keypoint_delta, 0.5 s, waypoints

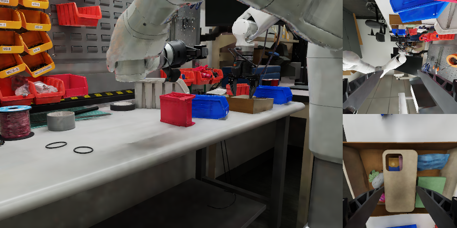R 320 185 1283, 0 100 0, -71 0 70, 72. L 76 -14 959, 62 -9 78, -78 0 62, 82. Camera 239, 0 20 98, 100 0 0

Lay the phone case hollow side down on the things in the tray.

R500503500508500493492499508 L500500500497500503504500497
